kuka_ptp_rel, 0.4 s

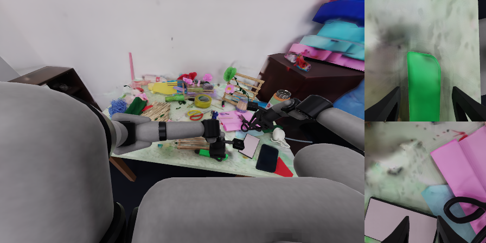R joints 16 81 26 -134 23 39 -68, 453 -288 113, 16 41 -90, 93 -37 0, 27. L joints -43 16 -78 -109 1 59 -44, 342 -126 22, -11 -32 -94, -97 25 3, 52. Torso joints 560. Base. Camera 64 60 553, 69 0 -72, 0 -100 0

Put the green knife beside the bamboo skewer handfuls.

L: PTP_REL {A1 0.30, A2 -0.21, A3 -0.15, A4 0.50, A5 -0.15, A6 -0.24, A7 0.11}
L: GRIP(10.5)
